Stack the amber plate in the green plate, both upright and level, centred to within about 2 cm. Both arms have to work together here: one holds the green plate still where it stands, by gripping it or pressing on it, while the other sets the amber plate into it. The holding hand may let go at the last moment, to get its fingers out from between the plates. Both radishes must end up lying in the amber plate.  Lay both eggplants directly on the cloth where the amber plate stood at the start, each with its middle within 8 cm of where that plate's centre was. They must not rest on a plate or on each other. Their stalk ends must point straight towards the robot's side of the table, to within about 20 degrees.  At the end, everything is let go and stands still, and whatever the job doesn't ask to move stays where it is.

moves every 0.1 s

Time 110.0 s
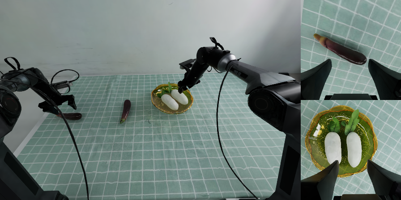C545 R541605367485595526582498557062 L386618344501600509596496526081

L500493501502570510500
L500494501503570509500
L500494501503569509500
L500493501502569509500
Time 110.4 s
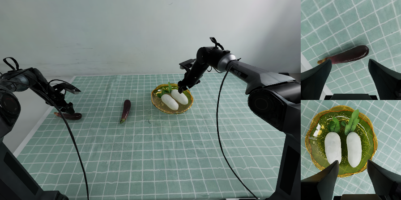C545 R541605367485595526582498557062 L386618343500600510586505449081

L500494501502569509500
L501494501502564508500
L500493502502558507500
L500494501502545505500
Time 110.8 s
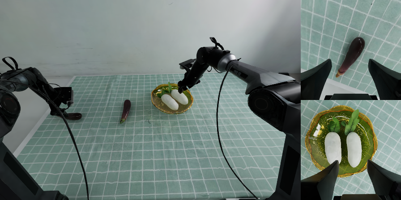C545 R541605367485595526582498557062 L385618344498599512537512408081

L501495500501534504500
L501496500501520501500
L501496500501509499500
L501496500501503499500
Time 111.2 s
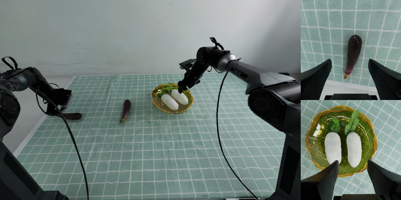C545 R541605367485595526582498557062 L385618344498599513508513401081

L501496500
L501496500
L501496500
L501496500
L501497500
